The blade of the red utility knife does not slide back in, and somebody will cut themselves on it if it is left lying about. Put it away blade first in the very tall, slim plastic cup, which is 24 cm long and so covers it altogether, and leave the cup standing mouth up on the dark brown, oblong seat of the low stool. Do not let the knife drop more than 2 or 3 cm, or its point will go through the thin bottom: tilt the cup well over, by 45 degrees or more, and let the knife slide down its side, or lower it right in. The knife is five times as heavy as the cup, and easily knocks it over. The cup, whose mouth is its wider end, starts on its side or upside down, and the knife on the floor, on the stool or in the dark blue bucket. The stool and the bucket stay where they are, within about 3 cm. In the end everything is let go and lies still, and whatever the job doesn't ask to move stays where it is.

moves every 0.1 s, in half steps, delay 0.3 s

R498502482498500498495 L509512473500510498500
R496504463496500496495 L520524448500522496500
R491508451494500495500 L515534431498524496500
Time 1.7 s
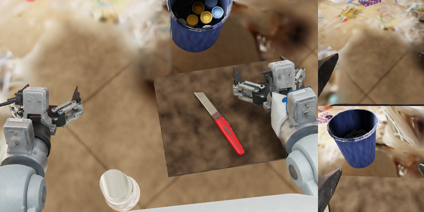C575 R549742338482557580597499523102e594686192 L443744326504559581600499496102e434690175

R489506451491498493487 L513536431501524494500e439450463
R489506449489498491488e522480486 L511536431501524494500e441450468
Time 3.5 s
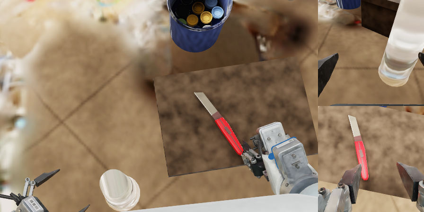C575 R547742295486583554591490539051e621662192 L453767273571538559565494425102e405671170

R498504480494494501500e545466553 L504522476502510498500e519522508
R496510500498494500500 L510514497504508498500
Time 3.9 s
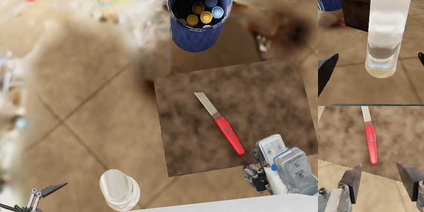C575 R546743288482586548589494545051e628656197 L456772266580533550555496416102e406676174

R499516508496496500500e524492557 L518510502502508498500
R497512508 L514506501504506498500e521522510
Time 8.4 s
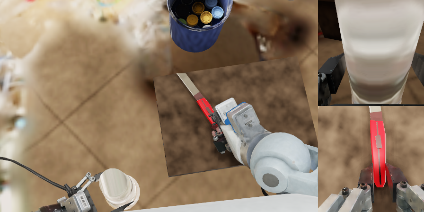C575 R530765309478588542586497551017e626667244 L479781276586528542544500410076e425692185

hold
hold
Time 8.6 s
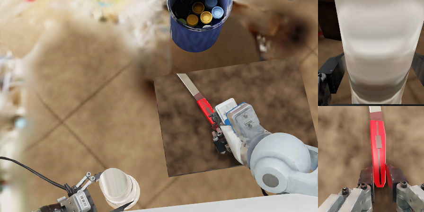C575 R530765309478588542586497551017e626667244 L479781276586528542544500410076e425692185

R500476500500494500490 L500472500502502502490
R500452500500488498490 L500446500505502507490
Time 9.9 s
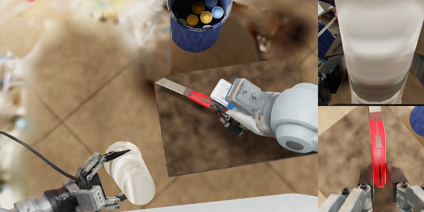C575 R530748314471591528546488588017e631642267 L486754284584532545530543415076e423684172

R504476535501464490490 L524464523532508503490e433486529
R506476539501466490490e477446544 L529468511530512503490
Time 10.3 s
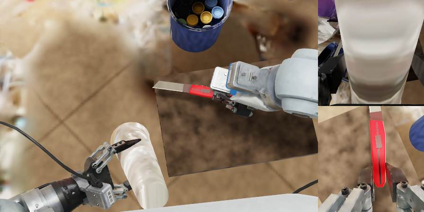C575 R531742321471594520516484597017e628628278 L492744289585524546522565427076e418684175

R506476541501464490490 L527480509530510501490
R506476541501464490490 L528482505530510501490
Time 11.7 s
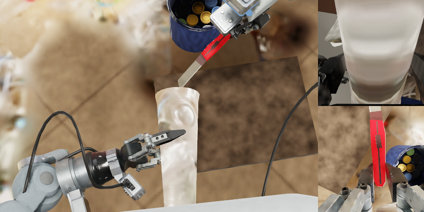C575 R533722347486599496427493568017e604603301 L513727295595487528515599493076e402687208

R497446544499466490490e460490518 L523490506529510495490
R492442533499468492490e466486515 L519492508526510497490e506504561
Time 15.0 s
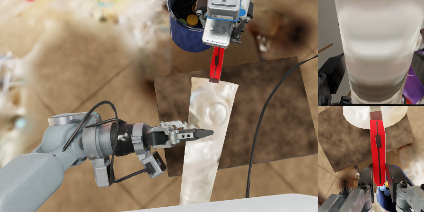C575 R527709333505599487402507520017e589587304 L524720296596474503524591534076e408691232

R490538445498500500490
R493532447
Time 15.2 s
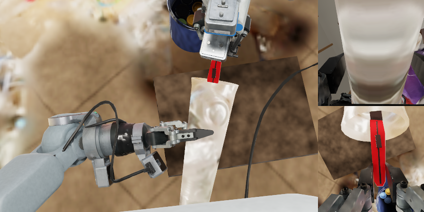C575 R526712327504599485402507520017e590588305 L524720296596474503524591534076e408691232

R499516474498498500527e506516503
R499504494500498500527e508512501
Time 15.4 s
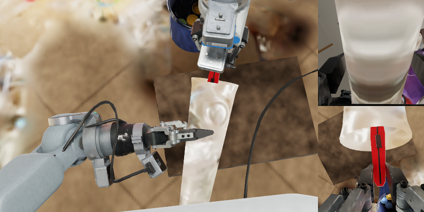C575 R525716321504599484402507520017e589590305 L524720296596474503524591534076e408691232

R498502500500500502522
R500500500500500502506
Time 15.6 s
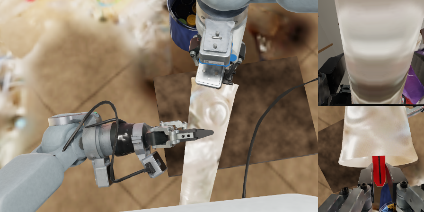C575 R525718318505599484402508519021e590591306 L524720296596474503524591534076e408691232

R500502500
hold
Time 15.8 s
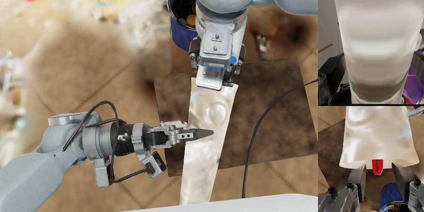C575 R524718318504599484402507519042e590592306 L524721296596474503524591533076e408691232

hold
R505488529
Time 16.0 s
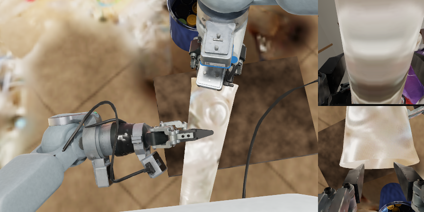C575 R525718318504599483402507519043e591592306 L524721296596474503524591533076e408691232

R510478555
R510472573
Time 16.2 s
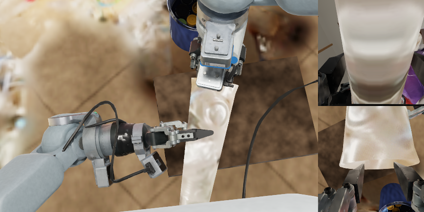C575 R525718318504599483402507519043e591592306 L524721296596474503524591533076e408691232

R507480551
R507486551
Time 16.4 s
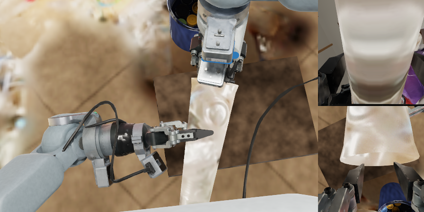C575 R526716322504598483402507518043e590592306 L524721296596474503524591533076e408691232

R510488561
R512488576
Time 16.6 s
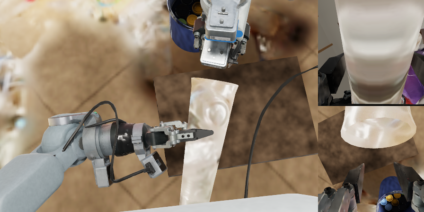C575 R526714327504598483402507518043e590592306 L524721296596474503524591533076e408691232

R509492549
R504498521 L500500502510498501490
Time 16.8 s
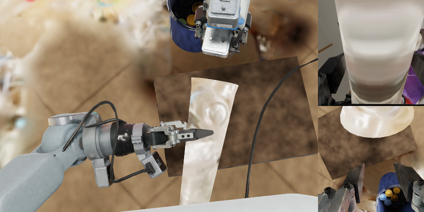C575 R527713334504599483402507518043e589592306 L524721296596474503524591533076e408691232

L502500504522496504490
L503502506524496504490
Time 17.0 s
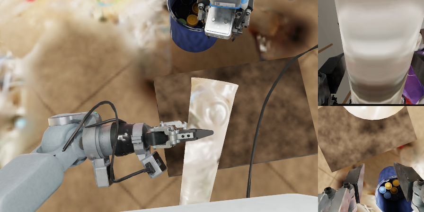C575 R528712339504599484402507518043e588592307 L524721296596474503524591533076e408691232

L501500508524496503490
L501502510524496503490e497496514
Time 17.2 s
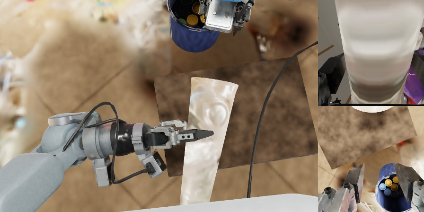C575 R529712340504599484402507519043e588593307 L525721296597475502522589541076e408691232

L501506510524494504490e495494514
L503508510530492505490
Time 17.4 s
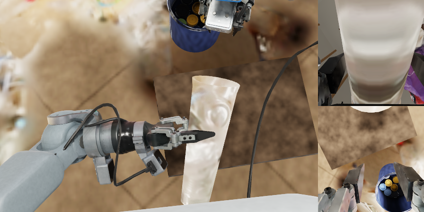C575 R529712340504599484402507519043e588593307 L525720297597475501521585549076e408690233

L503510510536492506490
L504506517536490504490
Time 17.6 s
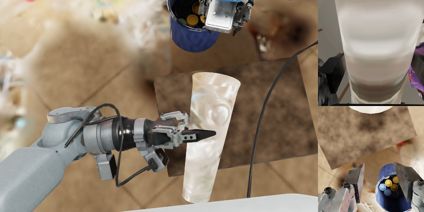C575 R529712340504599484402507519043e588593307 L525720298597476502519581555076e408690234

L504506523536490504490
L504508521536488504490
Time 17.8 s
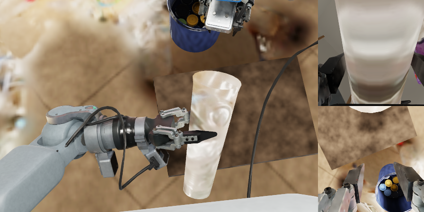C575 R529712340504599484402507519043e588593307 L526721299598478501516572568076e408690235

L504506523536488502490
L504506521536488500490
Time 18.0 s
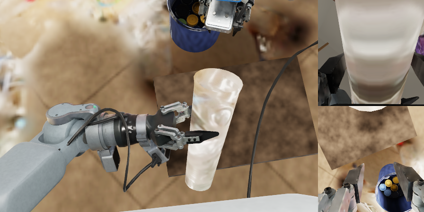C575 R529712340504599484402507519043e588593307 L526721300598478502513564575076e409690236

L504506521534486500490
L504504521534486500490
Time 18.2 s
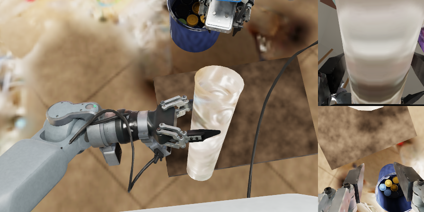C575 R529712340504599484402507519043e588593307 L527722303598479503508550586076e410691236

L504504519534486500490
Re492492501 L502504518534486498490
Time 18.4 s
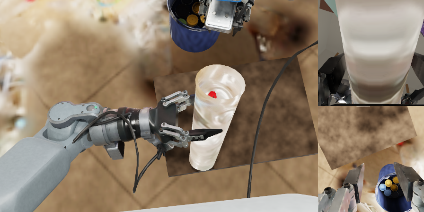C575 R529712340504599484402507519043e588593307 L528722305597478505504538593076e412692237

Re492492501 L502506516534486498490
R504498502 L502510516533486495490
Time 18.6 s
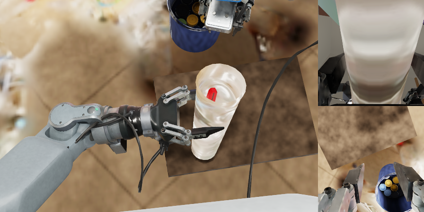C575 R529712340504599484402507519043e588593307 L528721306597477506501528596076e413693237

L501510514533484495490e550526481
L499516510526488497490e581538458
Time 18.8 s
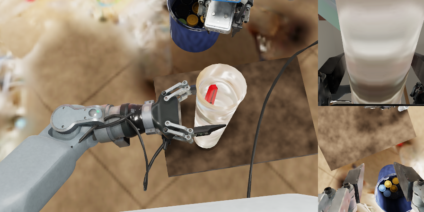C575 R528712340504599483402507519043e587592307 L529721308596474507495511599076e416694237

L497512514519490494490
L494514519496492500490
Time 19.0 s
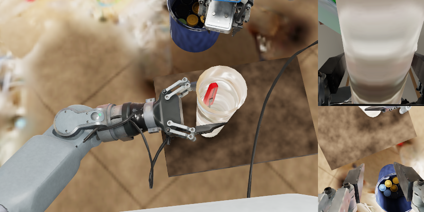C575 R528712340504599483402507519043e587592307 L530722309595471508491497600076e421697235

L490518519474492503490
L492514503481498504490
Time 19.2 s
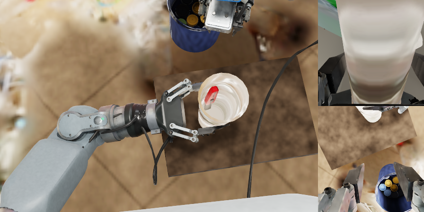C575 R529712340504599484402507519043e587592307 L530723308595470507490491599076e428699232

L498504496e484496500
Le485496506
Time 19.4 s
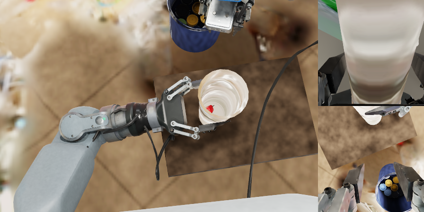C575 R529712340504599484402507519043e587592307 L530724310595470511487496599076e434701229

hold
hold
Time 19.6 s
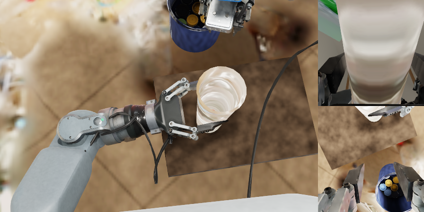C575 R529712340504599484402507519043e587591307 L530725311595471513487501599076e433701227

hold
hold
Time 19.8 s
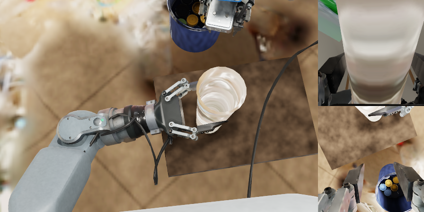C575 R529712340504599484402507519043e587591307 L530725310595472513487501599076e431701228

L498506502
L500512500
L500512500
L502512500
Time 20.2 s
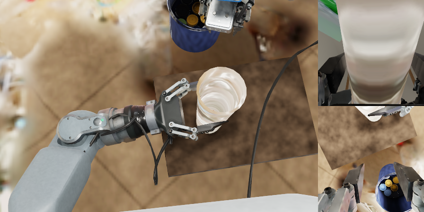C575 R529712340504599484402507519043e587591307 L530725310595472513487501599076e431701228

L502514500
L502512498e493496513
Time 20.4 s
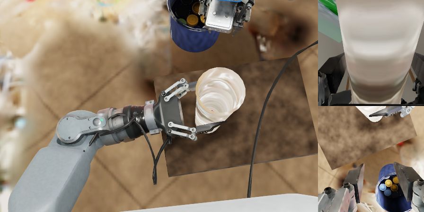C575 R529712340504599484402507519043e587591307 L529727310595472513487501599076e432701228

L502506498e491496511
L500506496
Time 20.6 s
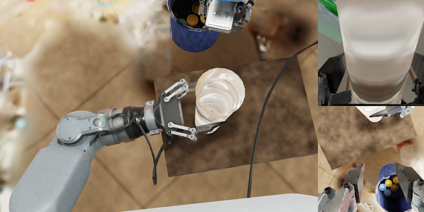C575 R529712340504599484402507519043e587591307 L529728311595472513487500599076e432701229

L500506498
L500506498
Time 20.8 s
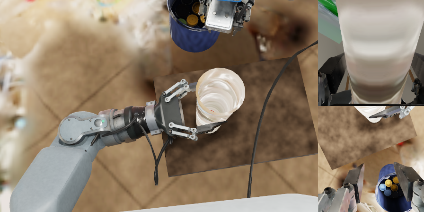C575 R529712340504599484402507519043e587591307 L530728311595471513486501599076e432701230

L500506498
L498506498
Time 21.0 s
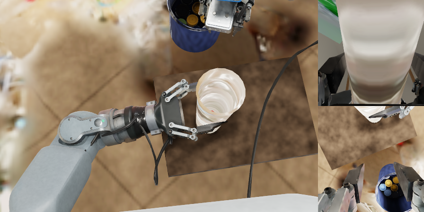C575 R529712340504599484402507519043e587591307 L530728311595471513487501599076e431701230

L498506498
L498506498
L498504498
L498504498
L498504498
L498504498
L498504498
L498504498500500502526
L498504498500500502527
L500502498500500500522
L504492502502500498506
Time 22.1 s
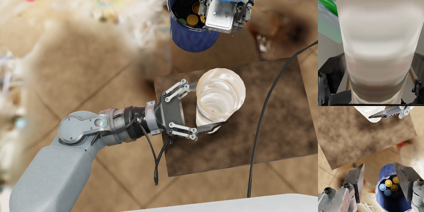C575 R529712340504599484402507519043e587591307 L530728311595471513487500599078e431701230

L504492504
L502494504
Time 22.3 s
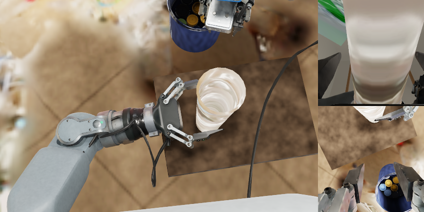C575 R529712340504599484402507519043e587591307 L529729310595473513487501599101e431700230

L502494502
L472496497
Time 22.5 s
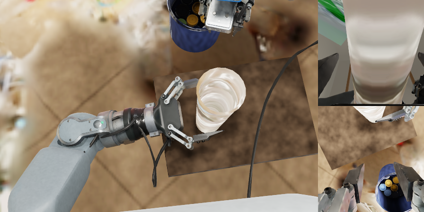C575 R529712340504599484402507519043e587591307 L529729310595472513487501599101e431700230

L443496492
L448504495
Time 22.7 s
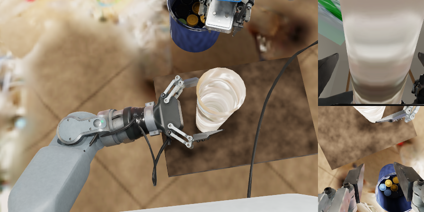C575 R529712340504599484402507519043e587591307 L529729310595472513487500599101e431700230

L456496495
L454486493
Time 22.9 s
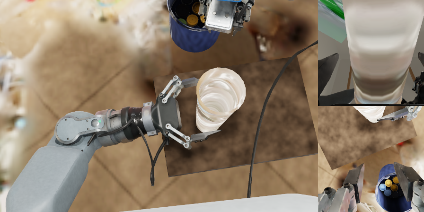C575 R529712340504599484402507519043e587591307 L524728310595472512487500599101e428700229

L448490497
L472494497
